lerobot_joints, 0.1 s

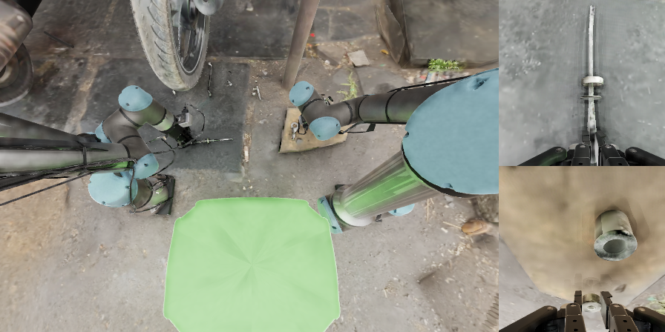R joints 108 -83 139 -137 -133 104, 334 -354 62, 10 -69 -72, 99 14 0, 24. L joints 40 -103 161 -160 -99 212, 243 268 35, 2 -26 -97, -99 -11 1, 9. Camera -103 1 769, 31 2 -95, 3 -100 -1
{"right_j1.pos": 108.4, "right_j2.pos": -82.7, "right_j3.pos": 139.2, "right_j4.pos": -136.6, "right_j5.pos": -133.1, "right_j6.pos": 104.5, "right_grip.pos": 27, "left_j1.pos": 39.6, "left_j2.pos": -103.1, "left_j3.pos": 160.8, "left_j4.pos": -160.1, "left_j5.pos": -98.6, "left_j6.pos": 212.4, "left_grip.pos": 10}

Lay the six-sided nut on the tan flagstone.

{"right_j1.pos": 108.2, "right_j2.pos": -80.2, "right_j3.pos": 140.2, "right_j4.pos": -139.8, "right_j5.pos": -134.1, "right_j6.pos": 104.5, "right_grip.pos": 48, "left_j1.pos": 39.6, "left_j2.pos": -103.1, "left_j3.pos": 160.8, "left_j4.pos": -160.1, "left_j5.pos": -98.6, "left_j6.pos": 212.4, "left_grip.pos": 0}
